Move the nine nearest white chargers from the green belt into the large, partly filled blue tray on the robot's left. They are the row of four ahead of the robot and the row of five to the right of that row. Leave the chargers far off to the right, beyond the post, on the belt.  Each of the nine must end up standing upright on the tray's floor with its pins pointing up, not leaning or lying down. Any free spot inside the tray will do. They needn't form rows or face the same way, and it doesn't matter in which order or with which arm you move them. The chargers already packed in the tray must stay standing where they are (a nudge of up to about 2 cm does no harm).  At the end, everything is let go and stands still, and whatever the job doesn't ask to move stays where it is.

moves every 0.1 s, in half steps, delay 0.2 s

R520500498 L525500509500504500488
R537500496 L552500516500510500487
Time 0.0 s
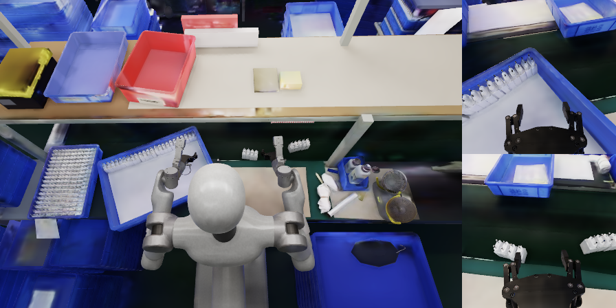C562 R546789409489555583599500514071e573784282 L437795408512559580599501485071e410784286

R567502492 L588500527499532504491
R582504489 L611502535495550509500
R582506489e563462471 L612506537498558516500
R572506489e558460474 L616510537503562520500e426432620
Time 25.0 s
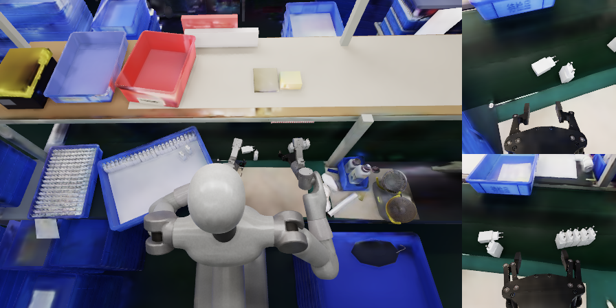C562 R569789406489555583599500514071e591772275 L513806401521573566597493476047e426776330

L569550526e566496506
L531542528
L512528526
L503514516
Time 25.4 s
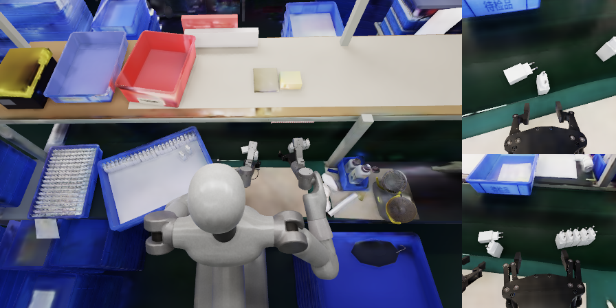C562 R569789406489555583599500514071e591772275 L527814405520571567597492479047e440777330

L501504504
hold
hold
hold
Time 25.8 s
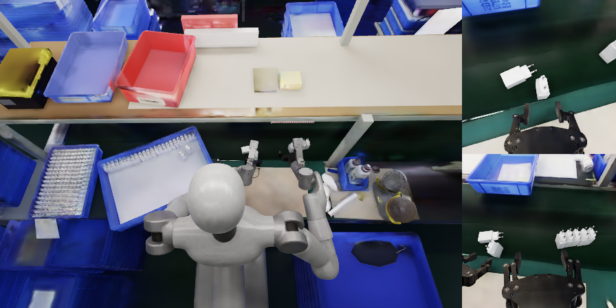C562 R569789406489555583599500514071e591772275 L528817408520571567597493479047e442776332

L505514510502498501500
L510526520
L515536531500496500500
L514540539
L510534531
L502524524501498503500
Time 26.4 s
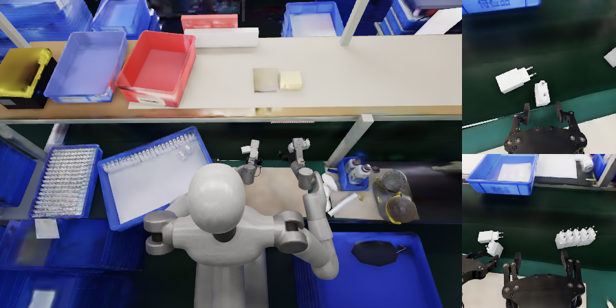C562 R569789406489555583599500514071e591772275 L530823412519571568598492481047e446775333

L502512511502498501460e505486515
L501502503500498500460e500490513
L497498503501500503466
L495502502499500502480
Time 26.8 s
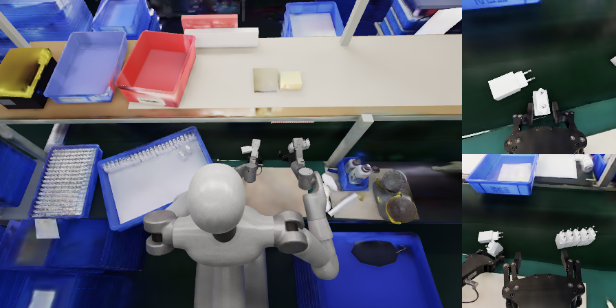C562 R569789406489555583599500514071e591772275 L532827416518570569598492482028e449772335

L496502501500500500480
L497502501500500500480
L498486499
L500468500
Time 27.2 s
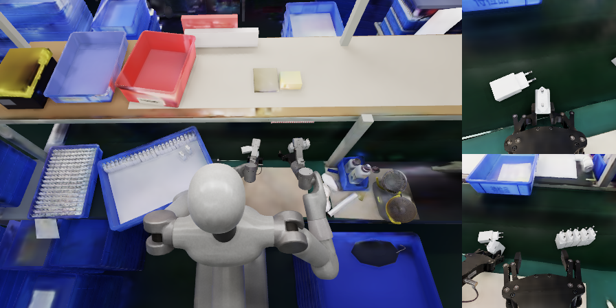C562 R569789406489555583599500514071e591772275 L531826416518570569598493482022e449772336

L499450491
L495442477
L498464482
L500490494e494496506
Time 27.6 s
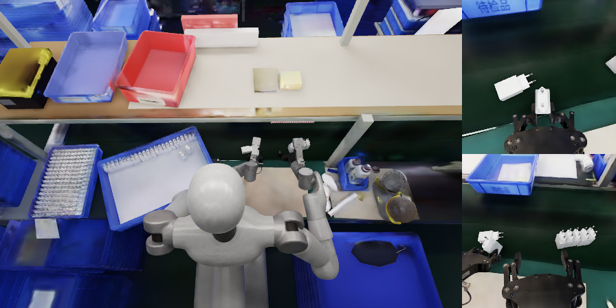C562 R569789406489555583599500514071e591772275 L531818414517570569598493482022e447772336

hold
L497498503
hold
hold
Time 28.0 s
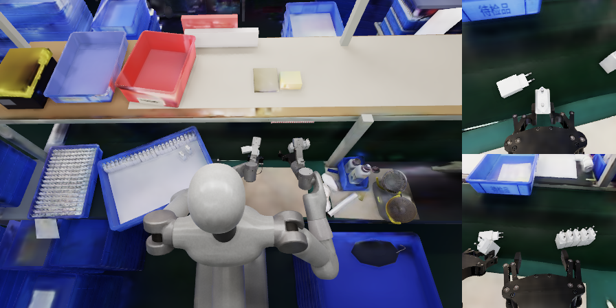C562 R569789406489555583599500514071e591772275 L531817413518570569598493482022e446772336

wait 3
L494478492
L488458481
L458440475500504500490
L430434469500506500490
L395442478500512500490
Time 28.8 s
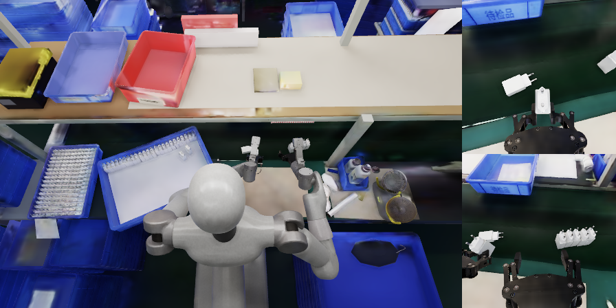C562 R569789406489555583599500514071e591772275 L528811410518570569598493481022e442772336

L378454480500518500490
L359466491501518503490
L361474491501518503490
L357484496503518503490e359464444
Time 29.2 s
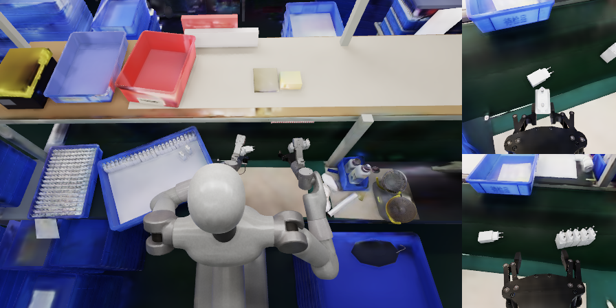C562 R569789406489555583599500514071e591772275 L507800405525571566596494471021e419771333

L355490496503518503490e363450431
L351496496501518504490
L351498501501518504490
L348500504502516505490
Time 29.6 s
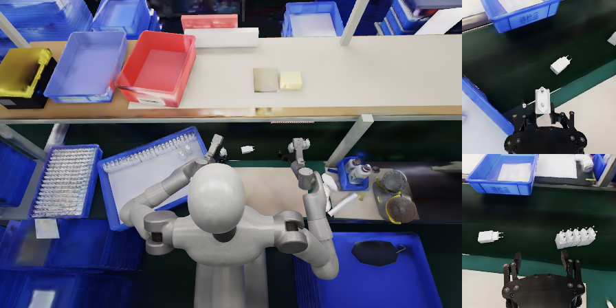C562 R569789406489555583599500514071e591772275 L480797404534570563590495457021e391762323

L348502504502516505490
L348504504501516504490
L346504503501516504490
L353504503501516504490
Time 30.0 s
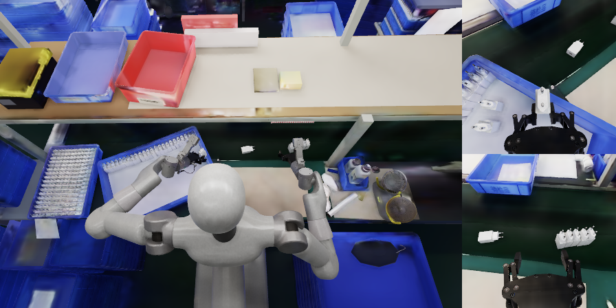C562 R569789406489555583599500514071e591772275 L452796404542570558582497444021e371743308

L360506501500516506490
L387520501501512504490
L408534503501508503490
L439570498499506502490
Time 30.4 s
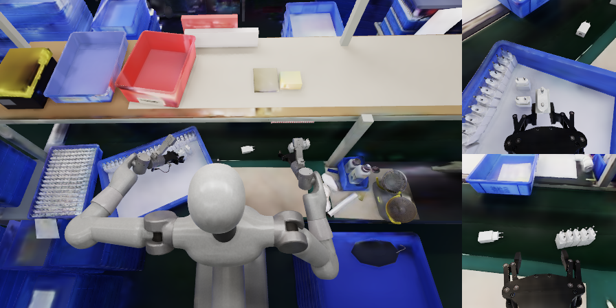C562 R569789406489555583599500514071e591772275 L424796404548570553574499433021e365729299

L456594497497506501490
L486600493e514556514
L494592498e517558512
L503568497
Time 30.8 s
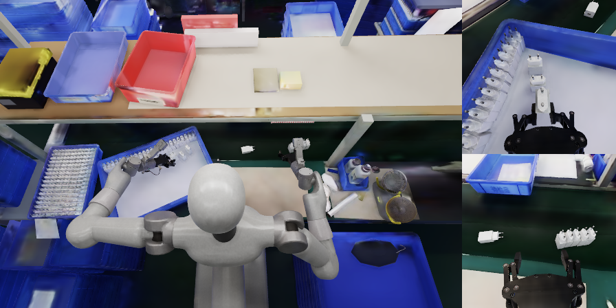C562 R569789406489555583599500514071e591772275 L412812404550571550570501429021e366733300

L503548497
L501530498
L501524496
L501514498
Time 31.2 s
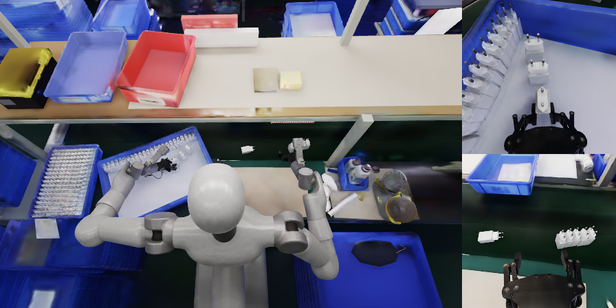C562 R569789406489555583599500514071e591772275 L412822404550571550570500429021e368740302

L503508497
L501508496
L501508496
L501508496
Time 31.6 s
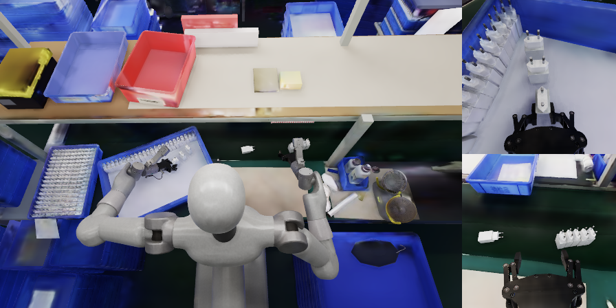C562 R569789406489555583599500514071e592772275 L412823405551570550570500429021e369740302

L501508496
L501508496
L501508496
R485508505500492489485 L501506496500500500522
R471518511501484479485 L501506496500500500522
R464522513504466459489 L488488481497498501519
R466522511503454444500 L475466470500496500505
R471522509502446435500 L448436450502490501500
R473518512505442432500 L437416431499486502500
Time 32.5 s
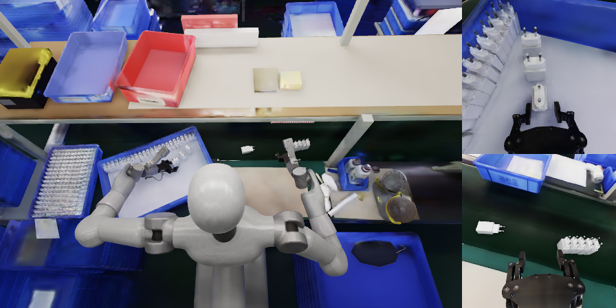C562 R562794408486557581590474534056e600763280 L410821401550571550571500430042e367734298

R474516512507440432500 L428408422499486504500
R474514514506440434500 L429408420501486503500
R475512517509438438500 L436426429499486504500
R472508520511436440500 L445438438497488503500
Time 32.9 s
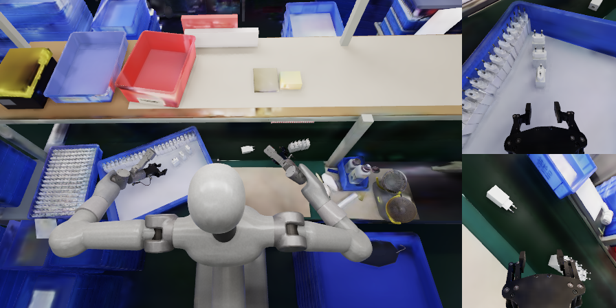C562 R555800409481563575546438564056e611748292 L397802387545569556579500438042e365711289

R474510519510438442500 L464454458
R472508520511436445500 L474468472
R470510519512434447500 L489482488
R468512518514432448500 L496492499
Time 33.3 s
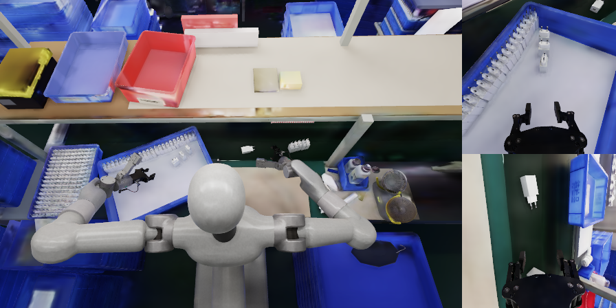C562 R550803411475567570490427567056e613743300 L389794378541571557582500442042e368693283

R467514516515432452500 L501496503
R467514516514430454500 L502496501
R467514516516428455500 L502496501
R466512520517428457500 L501496503
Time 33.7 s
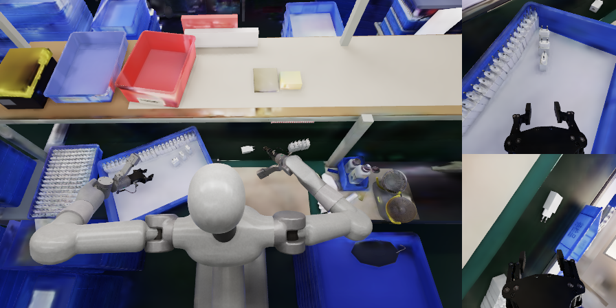C562 R544807413468572561434436540056e611744307 L388793377541571557582500442042e368691282

R466514518518426462500 L501496503e498508489
R466514520519426464500 Le498510489
R467514520518424466500
R464512519519422471500
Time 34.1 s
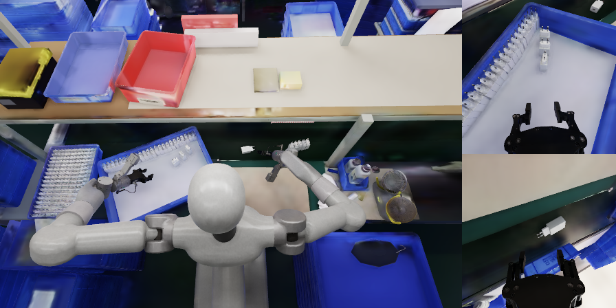C562 R538811415460576551409460488056e607745316 L388792377541571558582500443042e368692282

R467510522522422474500
R469512523524422474500
R470510525524420479500
R470508525524418481500
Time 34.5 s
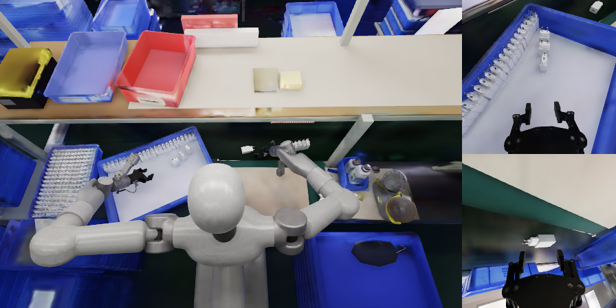C562 R532816418452580536426486434056e602743327 L389792377541571558582500442042e368692281

R473508529524424485500
R473508529525428490500 Le497510490
R475510527522438493500e439472563 Le498510489
R477510530518448496500e432474561
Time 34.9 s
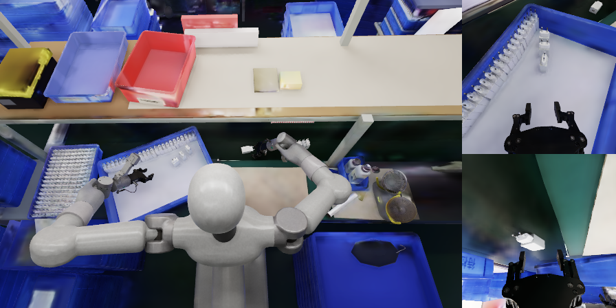C562 R527819422445581520475507403056e594738339 L389792377541571558582500442042e368693281

R485504537514464496500
R485506535507480498500
R490506518503492499500
R492504504e486492510
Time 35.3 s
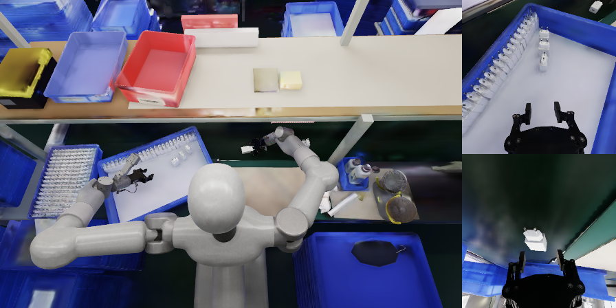C562 R523821429441580510509519402056e582735349 L389792377541571558582500442042e368694280

R498504499e496490505
hold
R495496502
R496498501
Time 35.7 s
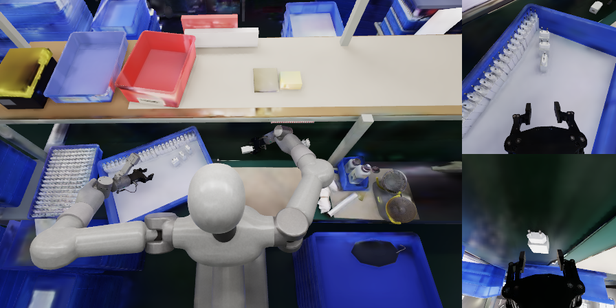C562 R523822429441580510509519402056e579735351 L389792377541571558582500442042e368694280

hold
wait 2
R495504502
R490508505
R482518504
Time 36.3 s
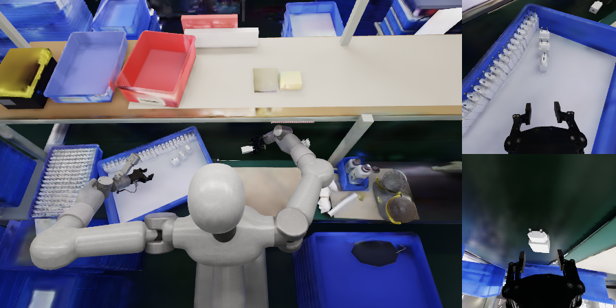C562 R522821430442580510510519402056e578735352 L389792377541571558582500442042e368694280

R477528505e462502516
R478530501e460500518
R486526504
R488516504
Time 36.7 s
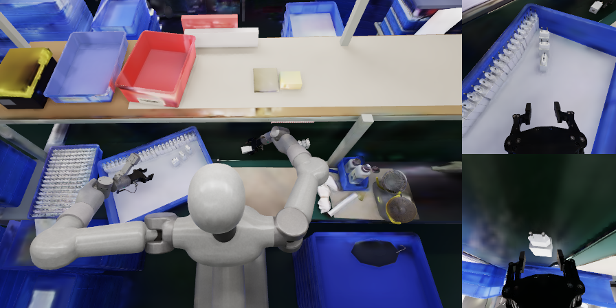C562 R518825431441580510509519402056e574736353 L389792377541571558582500442042e368694280

R490512499
R496508499500498500460
R500504500500498500460e490494505
R501504498498500499460e494492504
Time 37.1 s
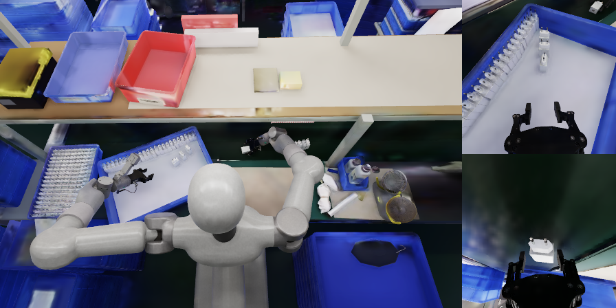C562 R516828431441580510510520402050e570737355 L389792377541571558582500442042e368694280

R503504497499500497462
R501502496498500499462
R501502496500500500462
R501488496
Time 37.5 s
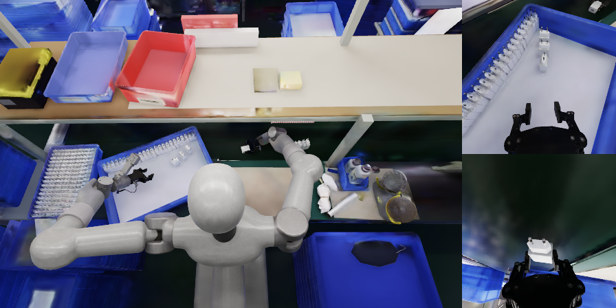C562 R516828432441580510510519402038e569736355 L389792377541571558582500442042e368694280

R501472498
R503474503
R504486508
R501496503
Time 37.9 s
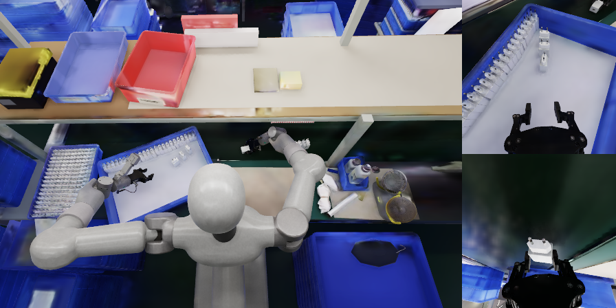C562 R516825431442581510510519402038e571734355 L389792377541571558582500442042e368694280

R501496503
R499496502
R501496504
R501496504
hold
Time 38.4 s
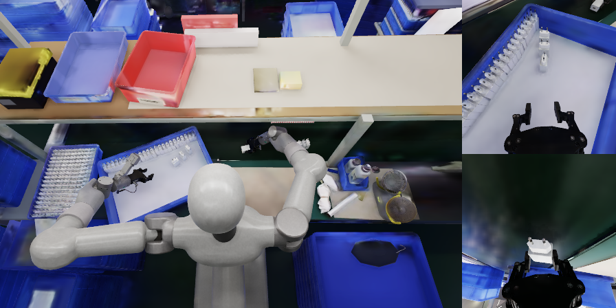C562 R516825431441581510510519402038e572733355 L389792377541571558582500442042e368694280

hold
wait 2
R487488483497502501490
R473476463
R465464449485524507490
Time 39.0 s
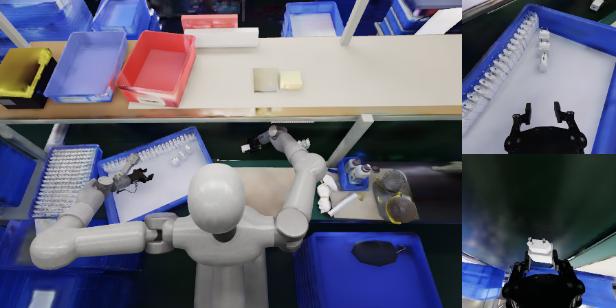C562 R515824430442581510509519402038e574732354 L389792377541571558582500442042e368694280

R462460444472546513490
R462460451464556517490
R466464458461558520490e540490476
R463466466459558521490e533500478
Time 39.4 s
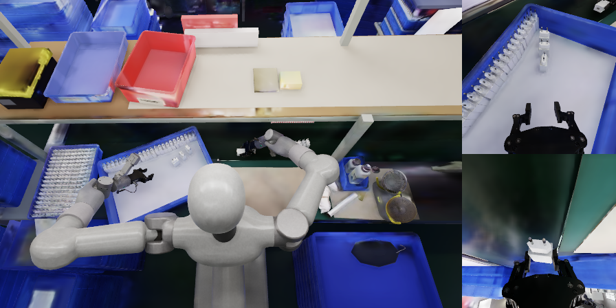C562 R507817420439578513480500402038e583728350 L389792377541571558582500442042e368694280

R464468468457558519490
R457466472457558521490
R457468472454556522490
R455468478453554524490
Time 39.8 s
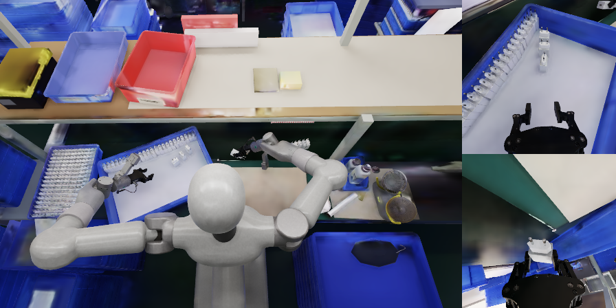C562 R500811415434573517446470421038e589728347 L389792377541571558582500442042e368694280

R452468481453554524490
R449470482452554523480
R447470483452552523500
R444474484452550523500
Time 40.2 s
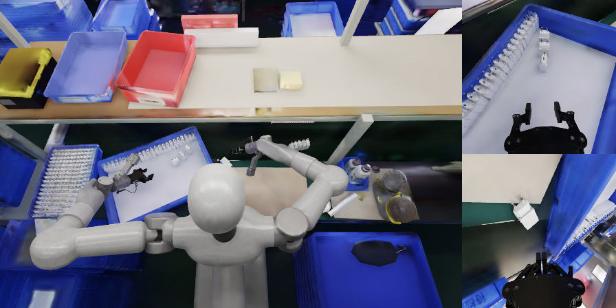C562 R489802411430568522429435472000e591734344 L389792377541571558582500442042e368694280

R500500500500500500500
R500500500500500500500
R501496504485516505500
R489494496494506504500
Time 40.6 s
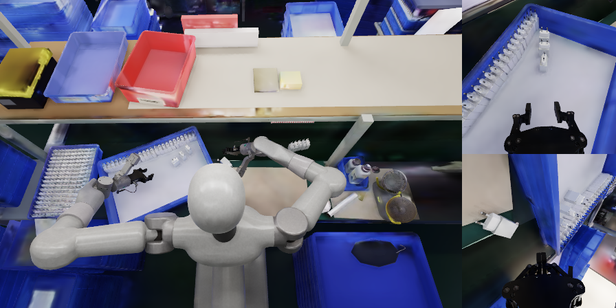C562 R485800410429566523431428492000e590736344 L389792377541571558582500442042e368694280

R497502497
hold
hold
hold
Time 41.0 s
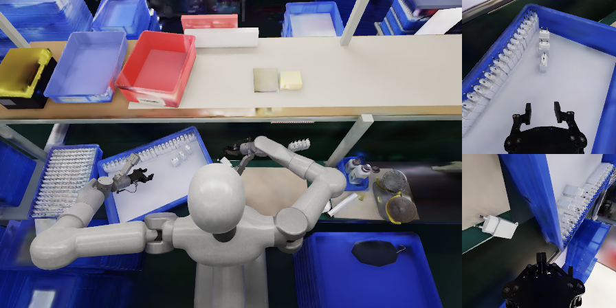C562 R484799410428566524432426499000e590736343 L389792377541571558582500442042e368694280

R505512493509494493540
R508522488518488485540
R512532483531478473540
R515534482542470464528
R514536479544464458515
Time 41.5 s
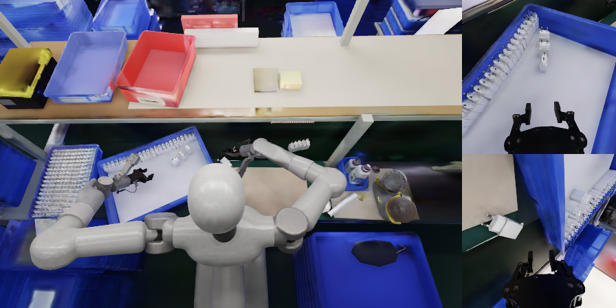C562 R485803408433569526427433487034e591736343 L389792377541571558582500442042e368694280

R516540480543462456506
R508536484538462458500
R505534485530464462500
R501528492525470466500
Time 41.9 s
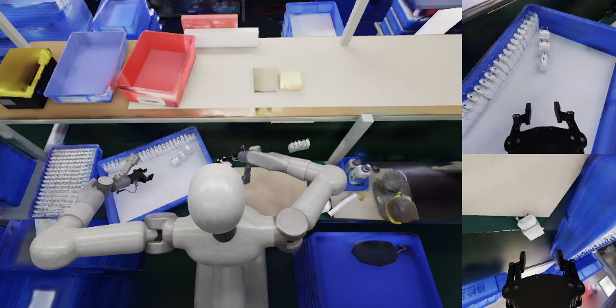C562 R489811405448578534419468451055e589733345 L389792377541571558582500442042e368694280

R498526495521474471500
R492524499513482481500
R493526502507490487500
R499516504504496495500
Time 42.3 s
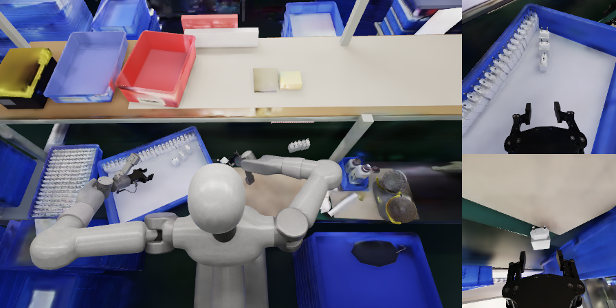C562 R490817404458582539427495432055e585732349 L389792377541571558582500442042e368694280

R500506500
hold
hold
hold
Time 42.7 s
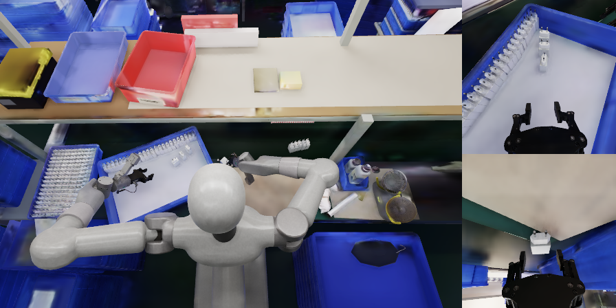C562 R489819405460583539429499429055e583732350 L389792377541571558582500442042e368694280

R497508501
R494512504
R487520506
R481526510
R482530509
R484526509
